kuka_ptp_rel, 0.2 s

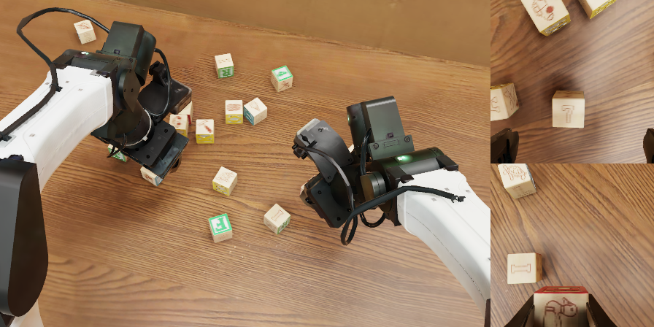R joints 26 110 78 -30 -17 -26, 392 -4 89, 27 46 -85, 84 -54 -2, 29. L joints 2 108 80 -49 4 20, 403 248 87, 23 -8 -97, -34 -94 0, 76. Camera 2 10 819, 49 11 -87, 23 -97 0

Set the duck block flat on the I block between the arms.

R: PTP_REL {A1 1.38, A2 -1.10, A3 -1.91, A4 0.74, A5 0.07, A6 0.31}
R: GRIP(17.6)
L: PTP_REL {A1 0.76, A2 0.37, A3 -0.15, A4 0.52, A5 0.20, A6 0.19}
L: GRIP(76.2)
